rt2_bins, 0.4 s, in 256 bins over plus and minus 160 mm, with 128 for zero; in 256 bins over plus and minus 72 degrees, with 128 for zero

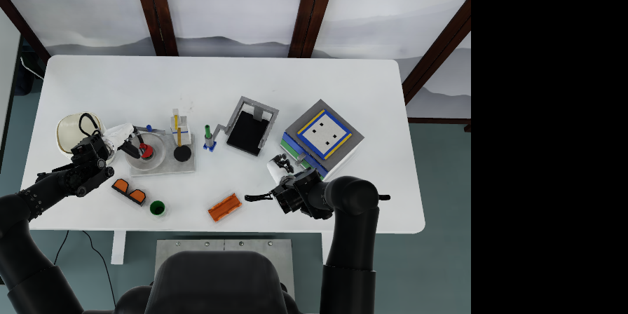R 449 -250 58, 25 -75 -61, 22 66 -72, 57, tips -55 116 179, -60 191 193, -61 125 142, -81 131 131, -100 135 121. L 500 218 105, 5 -67 -74, 97 22 -13, 14, tips 44 115 193, 51 159 205, 49 121 147, 71 121 140, 92 120 134. Camera 59 -41 1165, 36 -1 -93, 0 -100 1

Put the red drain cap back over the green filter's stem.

0 128 128 128 128 128 128 81 128 128 128 128 128 128 128 128 128 128 128 128 128 128 128 128 128 113 129 128 127 255 128 128 128 128 128 128 128 128 128 128 128 128 128 128 128
